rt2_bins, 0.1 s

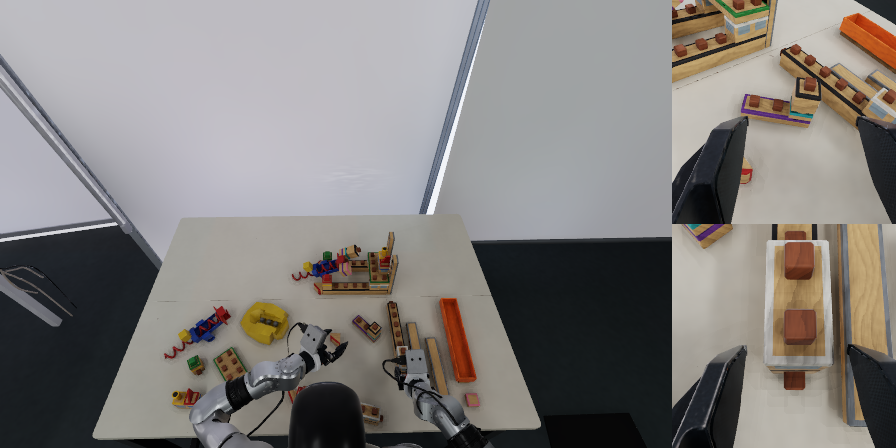R 249 -218 65, 71 2 -70, 3 -100 0, 48. L 302 -25 162, 63 -69 -36, -68 -72 17, 55. Camera -64 -9 1015, 67 -3 -74, -4 -100 0

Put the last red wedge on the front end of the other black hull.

0 127 128 128 127 128 128 107 133 127 118 135 137 146 82
